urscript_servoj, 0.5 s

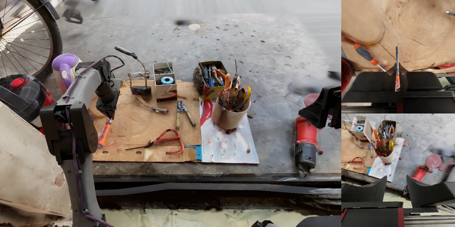R joints -44 80 88 -59 -48 -40, 305 -372 295, 83 24 -51, 26 -97 -3, 59. L joints 5 133 121 -70 1 11, 447 274 68, 13 -1 -99, -11 -99 -1, 6. Camera -8 3 700, 59 3 -80, 1 -100 -2
servoj([-0.7750, 1.3943, 1.5388, -1.0217, -0.8414, -0.6966]) # right
rq_move(82) # right
servoj([0.0905, 2.3211, 2.1111, -1.2279, 0.0211, 0.1999]) # left
rq_move(239) # left

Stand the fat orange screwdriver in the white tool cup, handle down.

rq_move(79) # right
servoj([-0.0766, 2.0980, 1.9348, -1.0982, 0.0147, 0.0315]) # left
rq_move(255) # left
